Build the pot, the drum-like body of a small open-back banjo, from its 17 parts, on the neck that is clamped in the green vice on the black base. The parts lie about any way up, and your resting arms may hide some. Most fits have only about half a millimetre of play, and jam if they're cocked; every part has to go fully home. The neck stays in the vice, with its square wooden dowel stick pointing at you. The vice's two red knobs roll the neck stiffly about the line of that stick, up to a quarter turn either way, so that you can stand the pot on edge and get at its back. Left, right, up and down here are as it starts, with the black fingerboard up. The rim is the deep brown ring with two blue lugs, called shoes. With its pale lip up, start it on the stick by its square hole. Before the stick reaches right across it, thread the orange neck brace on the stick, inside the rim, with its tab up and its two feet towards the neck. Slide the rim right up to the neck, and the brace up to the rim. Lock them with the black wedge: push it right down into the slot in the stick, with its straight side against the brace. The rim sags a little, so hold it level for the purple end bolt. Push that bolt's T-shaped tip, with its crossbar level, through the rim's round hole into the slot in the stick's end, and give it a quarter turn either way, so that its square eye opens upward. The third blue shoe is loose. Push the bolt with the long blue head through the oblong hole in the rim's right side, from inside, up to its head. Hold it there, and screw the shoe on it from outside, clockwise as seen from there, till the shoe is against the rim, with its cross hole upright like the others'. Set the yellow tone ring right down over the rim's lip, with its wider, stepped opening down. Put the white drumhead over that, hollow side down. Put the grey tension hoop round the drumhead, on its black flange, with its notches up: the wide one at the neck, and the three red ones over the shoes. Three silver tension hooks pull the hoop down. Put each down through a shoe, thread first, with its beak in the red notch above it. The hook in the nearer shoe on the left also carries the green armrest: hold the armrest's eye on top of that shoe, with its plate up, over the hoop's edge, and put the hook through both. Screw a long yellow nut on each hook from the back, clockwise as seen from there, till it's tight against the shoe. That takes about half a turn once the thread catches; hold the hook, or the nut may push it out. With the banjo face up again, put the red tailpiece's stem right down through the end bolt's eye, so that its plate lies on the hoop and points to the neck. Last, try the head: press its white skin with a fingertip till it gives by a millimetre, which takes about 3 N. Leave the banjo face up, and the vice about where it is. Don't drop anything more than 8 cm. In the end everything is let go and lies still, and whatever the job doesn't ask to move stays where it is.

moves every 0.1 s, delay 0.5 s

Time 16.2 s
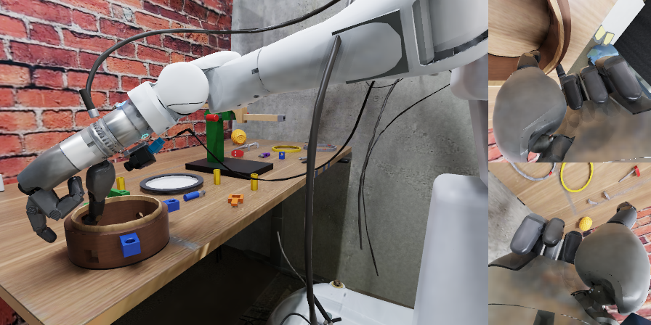C512 R577473589466592478509480402095e680459526 L434548349500600500422500438035e549476325

L500500500500500500490
L500500500500500500490
L500500500500500500490
hold
hold
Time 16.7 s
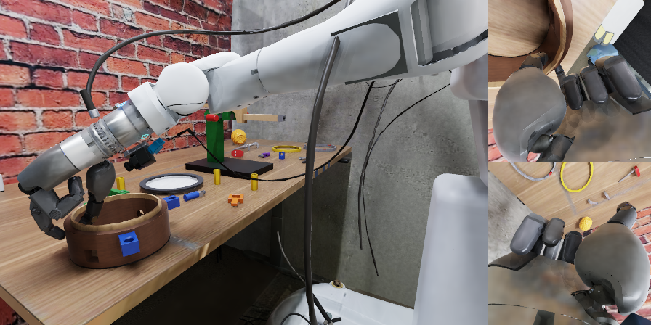C512 R577473589466592478509480402095e680459526 L433548349500600500422500438013e548476325

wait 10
R495500490499494499500 L500485500
R489501481498488499500 L500470500
R489500481498489499500 L498465500
R490500483498489499500 L505471509500503498490
R489499480499487499500 L515477519501505494490
R490500481499488499500 L515478521501506494490
R491500482500489499500 L516483523500507494490
